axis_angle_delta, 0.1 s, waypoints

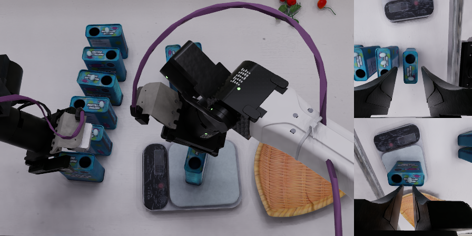R 244 13 162, 6 39 -92, 98 -19 -1, 19. L 227 247 133, -4 -64 -77, -100 5 0, 53. Camera 1 13 855, 39 5 -92, 4 -100 -4

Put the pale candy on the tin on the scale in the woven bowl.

right position: 0.5 0.7 -1.3; rotation: 0.75 -0.31 -0.58 0.8
left position: 0.0 0.0 0.0; rotation: 0.29 -0.43 -0.86 0.3; gripper: 5.2
